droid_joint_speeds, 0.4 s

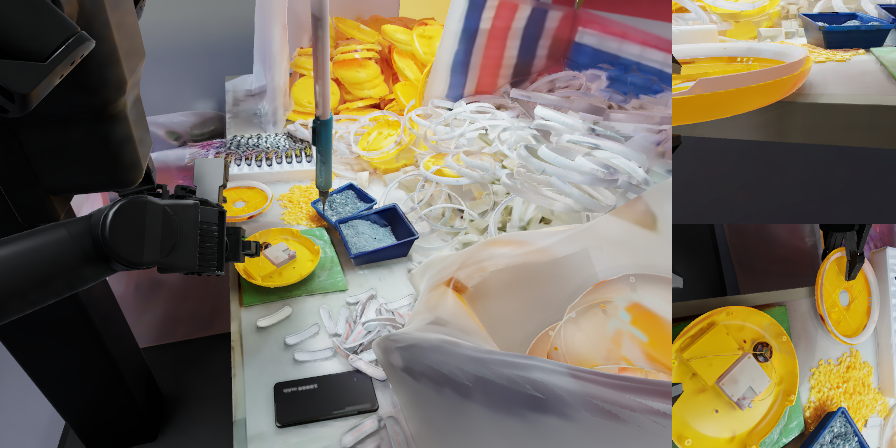R joints 51 -48 1 -145 4 26 45, 168 -132 145, 15 69 -71, 98 -22 0, 60. L joints 32 44 -61 -103 -26 52 63, 117 251 2, 94 8 -34, -33 -2 -94, 39. Camera 226 -718 613, 18 79 -59, 97 -23 -1

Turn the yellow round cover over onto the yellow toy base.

[-0.12, 0.00, 0.08, -0.01, 0.01, 0.11, 0.02, 0.81, 0.00, -0.01, 0.00, 0.02, 0.00, -0.01, 0.00, 1.00]
